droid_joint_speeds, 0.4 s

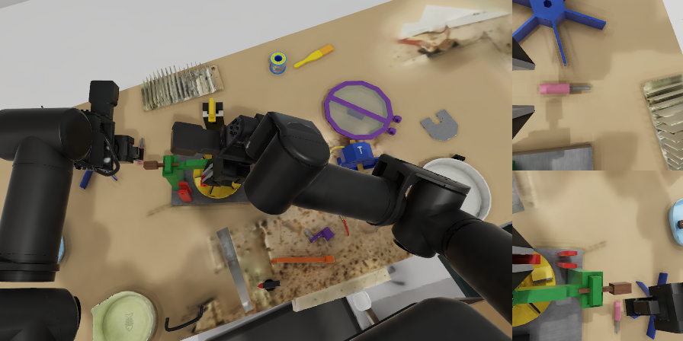R joints -37 -13 51 -110 28 84 69, 432 30 147, 17 46 -87, 94 -34 1, 10. L joints -61 22 -49 -59 55 78 6, 581 188 77, 26 -10 -96, -39 -92 -1, 36. Camera 167 39 822, 33 -14 -93, -38 -92 0

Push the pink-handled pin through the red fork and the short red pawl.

[0.00, 0.01, 0.00, 0.00, 0.00, 0.00, 0.00, 1.00, 0.00, -0.02, 0.01, 0.03, -0.01, 0.00, 0.00, 0.66]
